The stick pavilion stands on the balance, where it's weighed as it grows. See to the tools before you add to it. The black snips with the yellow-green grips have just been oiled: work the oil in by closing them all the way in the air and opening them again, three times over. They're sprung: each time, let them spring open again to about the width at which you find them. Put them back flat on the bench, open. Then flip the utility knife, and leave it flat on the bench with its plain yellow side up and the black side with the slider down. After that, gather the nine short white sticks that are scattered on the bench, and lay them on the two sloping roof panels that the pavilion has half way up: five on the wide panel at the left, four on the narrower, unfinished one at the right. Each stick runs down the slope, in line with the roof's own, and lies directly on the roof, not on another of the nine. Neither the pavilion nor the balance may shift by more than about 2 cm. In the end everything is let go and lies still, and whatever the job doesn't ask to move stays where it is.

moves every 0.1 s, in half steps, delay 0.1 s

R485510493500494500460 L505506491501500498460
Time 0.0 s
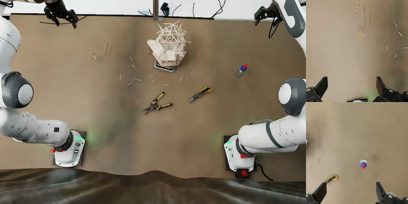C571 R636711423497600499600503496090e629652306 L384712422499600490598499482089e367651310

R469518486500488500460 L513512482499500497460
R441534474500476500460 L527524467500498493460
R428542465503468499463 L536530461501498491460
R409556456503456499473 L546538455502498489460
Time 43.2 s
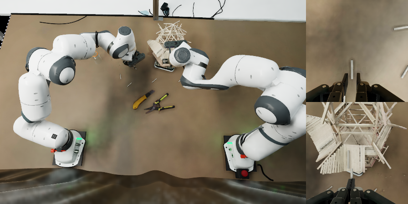C571 R523768406496589544600499509003e605656308 L459811424500600499420499440020e390681349

hold
hold
hold
R500502516 L502512501
R496502533 L501524503
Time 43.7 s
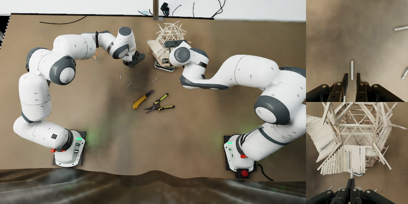C571 R523768406496590544600499509003e605656309 L459811424500600500420500440020e391681350

R495508551 L501534503
R493514554 L502532504
R494516541 L503518502
R493514526 L502508501
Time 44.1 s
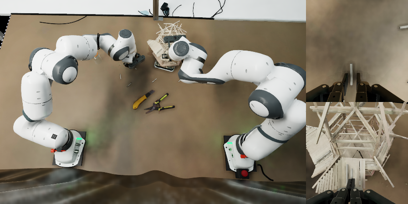C571 R522770416497590544600499509003e603659314 L459817425500600500420500440020e391684352

R497508510 L501504503500498500480
R499504506 L499504502500498500480
R501502503499498502514 L500504500500500500483
R499502502499498502509 L501504498500500500493
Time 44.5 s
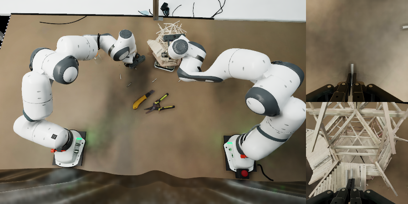C571 R522771418497590544600499509004e601660316 L459818425500600500421500439005e392684352

R498498499500500500507 L501496498
R498496496 L501490498
R499486486 L501476498498492499500
R504478479 L502464497497484498496
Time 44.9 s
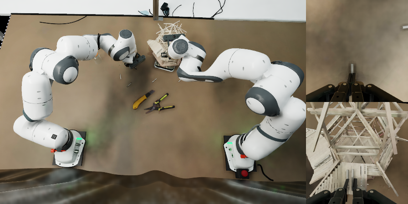C571 R522771418496590544600499510012e602660315 L460817425500600500421500438003e392684351

R508482449499496502500 L510450492493472496496
R510494426497492501500 L514442488494462494496
R516506421491466499500 L520438486493456493496
R519508430488444497500 L521438485494450491496
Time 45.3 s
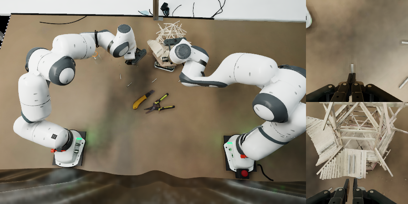C571 R523769407494591542599499517012e605656309 L462806424504600497438500421003e390679348

R525516447485440498508 L524444487495450490496
R523520455488446497508 L524448487496450491496
R507512469491464499506 L515470491497470493496
R515516476490460497500 L516472493497472493496
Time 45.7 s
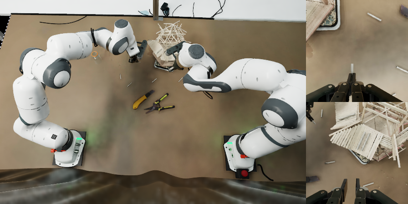C571 R527772396482594529585499553020e610653304 L467795422511599496469500405003e389673343

R521524473491446492500 L523464493496456491496
R518522478490462497500 L518468494500470493496
R518528485493452493500 L519466488501472494496
R525542482492426486500 L523466493499456490496
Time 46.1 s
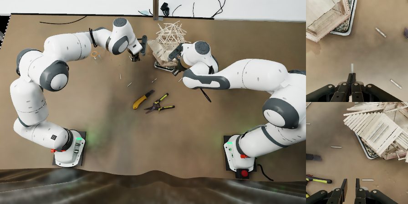C571 R531776392479596517563499578020e610654305 L470789421516599499493500400003e389670339

R531558488490412482500 L533450492502448489496
R532558501491408480500 L533446488501450491496
R527562505496408479500 L536452491502452492496
R527562514502408478500 L538456495503452490496
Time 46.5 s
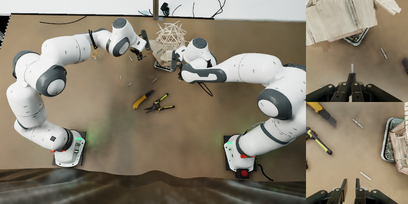C571 R537788389488599500502500600020e609657313 L477779420522597506530499405003e390666333

R528572524506408478500 L545454499505456491496
R523576528508410479500 L548454501506460494496
R514570534509428485500 L543468510503478499496
R508562537511446490500 L538482514
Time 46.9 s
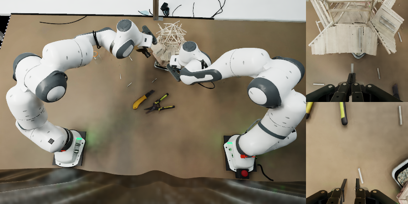C571 R543803394503600501439501579020e605664325 L487770420524596516557500418003e393664328

R498540529508472495500 L524496515
R496528518503494499500 L515498514
R497508510 L507498504
R500502504
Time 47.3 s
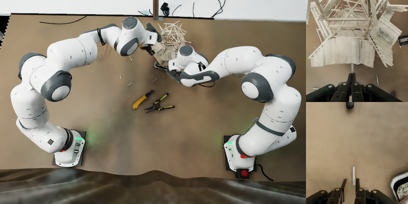C571 R543811398505600505426500567020e603669331 L492768422524596517558500418003e396666330

hold
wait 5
R499514502 L515502509
R501526503 L530502520
R500534504 L542508528
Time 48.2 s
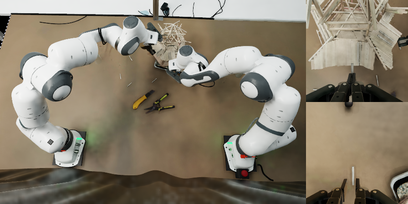C571 R543812399505600506426500567020e603669331 L493768423524596517558500418003e397668331

R500530507 L542512530
R500516504 L532514524
R499510502 L522514518
R499504502500502500480 L507508507
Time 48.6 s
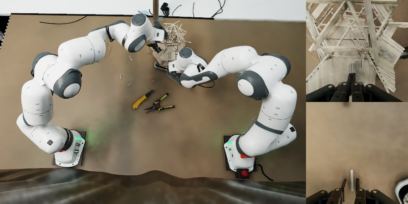C571 R543817399505600506426500567020e601672334 L501771429524596517558500418003e402675336

R499504502500502500480 L502502504
R499502502500500500484 L500498500500500500514
R497500501500500500494 L500500500500500500508
R498494499 L498498499500500500507
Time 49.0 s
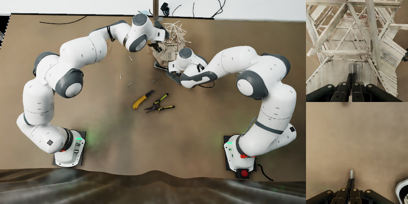C571 R543818399505600506426500568003e601672334 L502772429524596517558500418009e403676337

R498488499 L497494498
R501468487497514501500 L488486493
R503450472495530504497 L481478486
R499430464493554507497 L457482474
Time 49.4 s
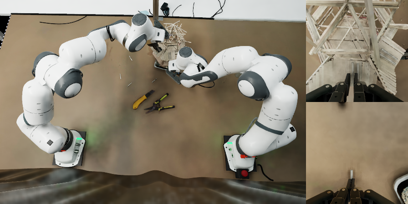C571 R543814398505600505432500573003e602670332 L501770429523596517558500418011e402674336

R494424464492572509497 L440492468
R484424469493584512497 L414514476497474501508
R479426473495590516497 L402528487492450505508
R476430481500590516497 L407546507492434509506
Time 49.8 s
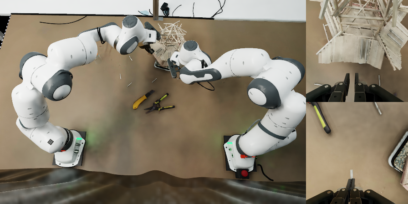C571 R541800393499600500474500597003e605663323 L489769425521596517564499423014e396667331

R475430487501590517497 L418554520489426510500
R471434494505590515497 L426562532488422509500
R472436497506588513497 L433564537485422505500
R470440507507586511497 L443568540485422502500
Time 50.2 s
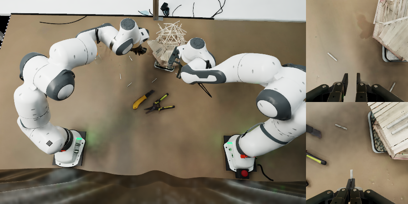C571 R535783391488599507549500587003e608656311 L468782429504599515597500475020e398669332

R472442516509582508497 L447572540484422500500
R475450534511576505497 L453580542485426498500
R474458543511572505497 L459584541486430496500
R485474533506544501497 L478550524490460497500
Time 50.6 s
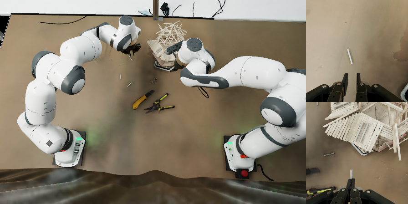C571 R528772396489597521590501544003e609654306 L456799437498600504595500533020e402679341

R491488534505532499497 L491538515495480497500
R490492543506542501497 L495538509495478497500
R490494543507534500497 L489546510497486498500
R493500526503520499497 L497538510
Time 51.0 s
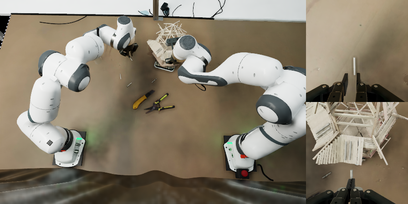C571 R526768404495596528599500515003e607656308 L453809440499600500586501551020e403685346

R501500510500508500497 L507506500
R502498504 L504496498
hold
hold
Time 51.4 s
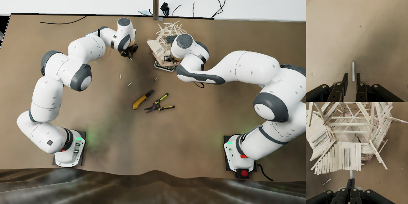C571 R525768407497596529600500509003e605657310 L453811441499600500586501551020e404688348

hold
hold
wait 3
R497500517 L503512499
R495502535 L504524498
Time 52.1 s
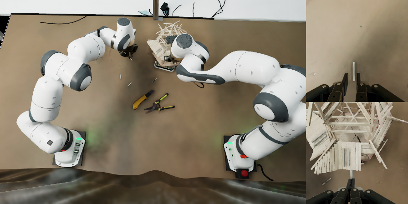C571 R525768407497596529600500510003e605657311 L453811441500600500586500551020e404688348

R496508553 L504534500
R496514556 L503532502
R495516539 L502518504
R496514526 L502510504
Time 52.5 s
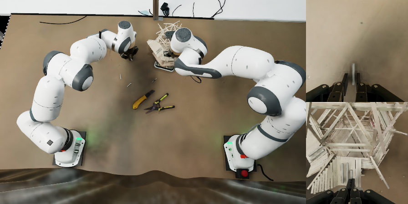C571 R525770416497596529600500509003e603660316 L453817440500600500586501551020e405691349

R498508511 L501504503500498500480
R500502507 L501504503500498500480
R501502503501500498514 L502504504500498500483
R501502503501500498509 L502504501500500500493
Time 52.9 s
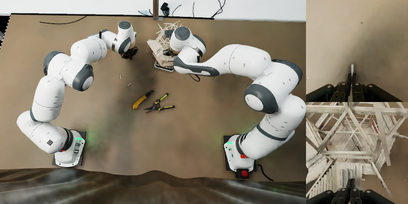C571 R524772418497596529600500510004e601662319 L453818440500600499586500551005e405691349

R502500501501500498507 L502498501
R502494501 L502492501
R503486488 L505466499503514502500
R505478477 L509442494505528503496
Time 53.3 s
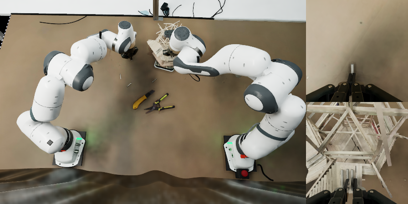C571 R524771418498596529600500510012e602661318 L454816440500600500587500549003e405690348

R509480454 L522416476511550505496
R515488441497500501500 L531408468514568504496
R531498423493500500508 L544408459518580501496
R543500418490500501508 L546412460518588501496
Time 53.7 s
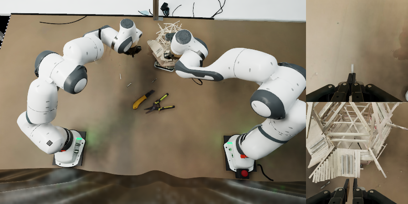C571 R526768411498596528600499510012e604658313 L459802437499600507599500517003e403680342

R562506421486500501506 L550418460518590497496
R573510427484500500500 L557418460518590494496
R580518438484500500500 L568416462516588489496
R581522444484500500500 L577416462512584488496
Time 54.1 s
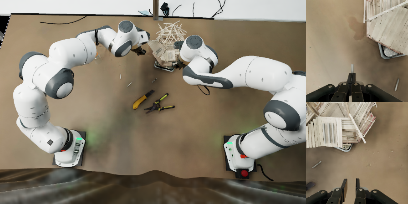C571 R537769395499598519600500509020e611653302 L471783429510598518587500451003e396668333

R570520458488500500500 L573436477506556490496
R559516473493500500500 L565456493501526494496
R536510482 L546482505500510500496
R523508489 L534494509
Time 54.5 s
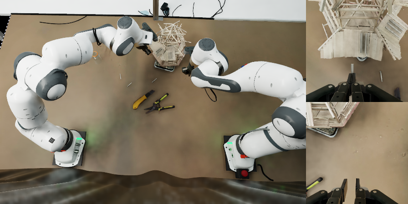C571 R553774385500600510600500509020e616650295 L487768423524596517558500419003e392665330

R509502496 L511500509
L501500505
hold
hold
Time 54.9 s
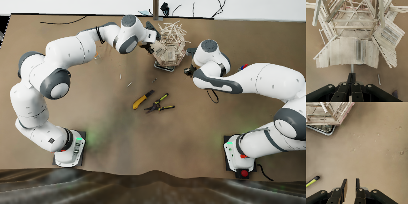C571 R555774384499600510600500509020e617650294 L490768424524596516557499418003e394667332

hold
hold
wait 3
L514502511
L530502520
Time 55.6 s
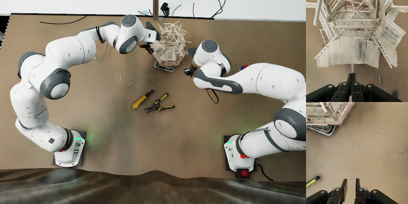C571 R555774384499600510600500509020e617650293 L490768425524596516558500418003e395668332

L544510532
L547516534
L534516528
L524514519
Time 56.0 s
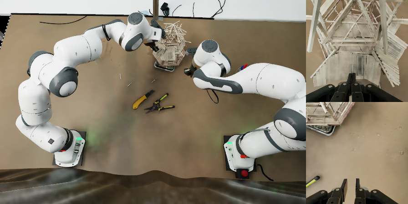C571 R555774384499600510600500509020e617650293 L498770430524596516558500418003e399673337

L509508508
L505504503
R489504503 L502502501501500498514
R477508503 L501502503501500498508
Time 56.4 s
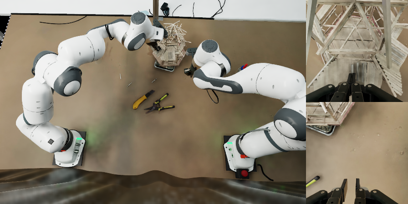C571 R555774384499600510600500509020e617650294 L500771431524596516558500418004e401676339

R455516505 L499498502500500500507
R444522508501504498500 L498494499
R433526511504516498500 L490484494
R427530512505524499500 L484480488
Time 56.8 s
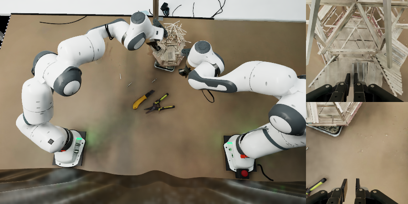C571 R546777385499599510600500506020e613652299 L500771431523596517558500418011e400675338

R423530511508528498500 L457486471
R426532514508530498500 L439494458
R426532514511534497500 L412512449497482501508
R426532514509536496500 L401522447495464504508
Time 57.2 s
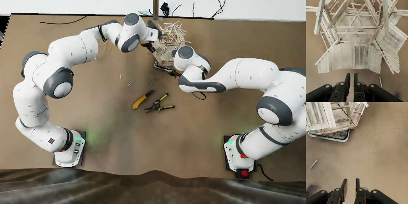C571 R532783387502599514599500488020e606655307 L492768427523596517558500418011e396669334

R428534515509538496500 L398538447492452509506
R430534516509538496500 L398548452490444508500
R431536517510538495500 L398560459488438509500
R430538516510538492500 L399564462488436509500
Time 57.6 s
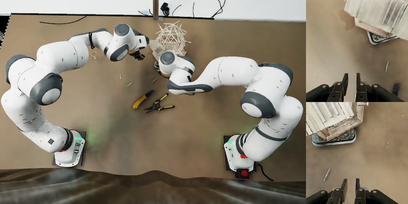C571 R516791389508598520591501458020e594664316 L467777415510598515586499449020e389660324

R429540517508536491500 L409570465487436506500
R431542517507534493500 L412574467485436505500
R437548518508530495500 L419584472486442501500
R441550520508528495500 L426592476487448499500
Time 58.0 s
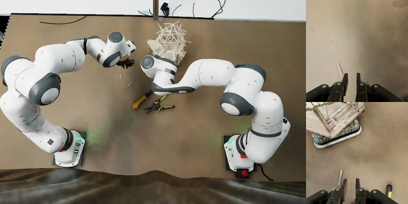C571 R501800391518596521577500436020e580676321 L447792407499600506600501495020e388660324

R458548519506520494500 L449586483490464497500
R473544517503510495500 L469572490495478497500
R490528513 L490544497499490497500
R498518508 L497532498
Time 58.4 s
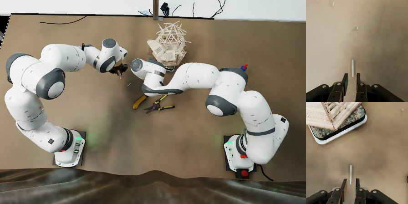C571 R494809394523595521569500427020e571688324 L436808404499600500598501519020e389663329

R498508503 L501512503
R499504502 L501504503
hold
hold
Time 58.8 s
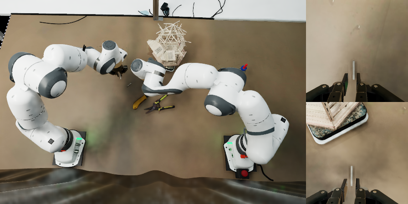C571 R494811394523595521569500427020e570690325 L436811403500600500598500519020e390664331

hold
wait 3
R501512503
R504526505
R503532507
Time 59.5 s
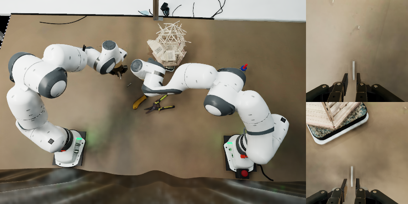C571 R494812395523595522568500427020e570691325 L436811404500600500598500519020e390664331

R503528507
R501514505
R502508504
R502504501500500500480
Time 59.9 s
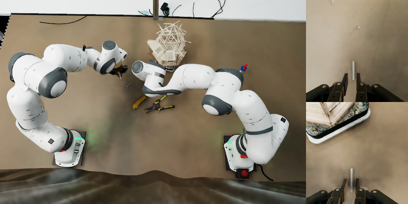C571 R495817396523595522569500427020e569693326 L436811404500600500598500519020e390664331

R500502500500500500480
R500502500500500500484
R500500500499500502494
R498494499
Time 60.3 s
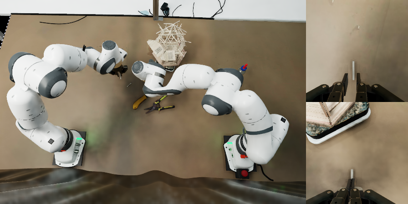C571 R495818396523595522568500427003e569693326 L436811404500600500598500519020e390664331

R498488496
R501466491501492498500
R506446487502484497497
R526422488506470494497
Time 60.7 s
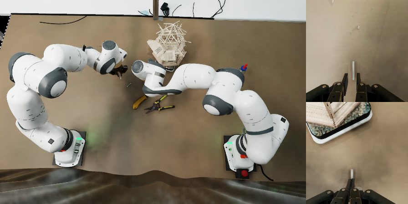C571 R494815396523595522570500429003e569692326 L436811404500600500598500519020e390664331

R543412491506460494497
R563406496509450494497
R573406500510442495497
R580410504514440497497
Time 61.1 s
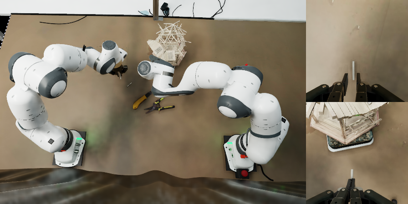C571 R503794395518592536590499457003e581674318 L436811404500600500598500519020e390664331

R583414506513440498497
R585416519513444498497
R583418525512450500497
R566440533506468501497
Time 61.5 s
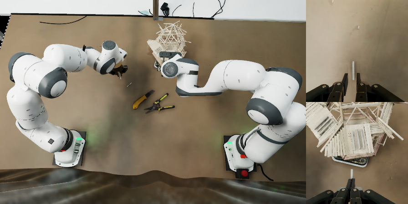C571 R519775399502587549600499498003e600658308 L436811404500600500598500519020e390664331

R549460535502484501497
R519484530
R505492522
R501500510
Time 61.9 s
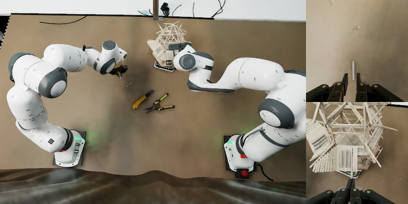C571 R528768406496586551600500509003e608654304 L436811404500600500598500519020e390664331

R502502504
hold
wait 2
R500500516 L500514500
R498502534 L501526498
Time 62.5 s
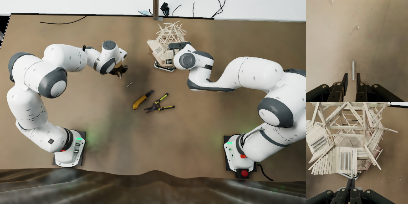C571 R528768407496586551600500509003e607655306 L436811404500600500598500519020e390665331

R494508552 L501534498
R493516554 L500530500
R492516540 L499516502
R495514527 L501508503
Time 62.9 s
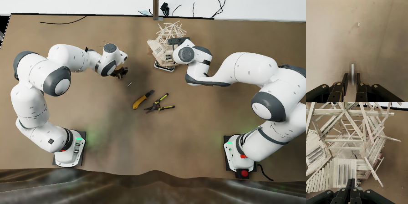C571 R527769415496586551600500509003e605657310 L436817403500600500598500519020e392667334

R497508510 L502502501500500500480
R499504506 L500502500500500500480
R501502503502500501514 L498502499500500500483
R501502503502500501509 L500500500500500500493
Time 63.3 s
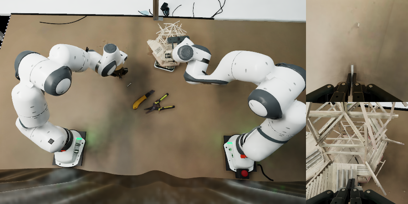C571 R527771418495586551600500509004e603658313 L436818404500600500598500519005e392668334

R502500501500500500507 L500494500
R501496498 L500488500
R500486488 L506464501502510501500
R502478478 L511446502503518502496
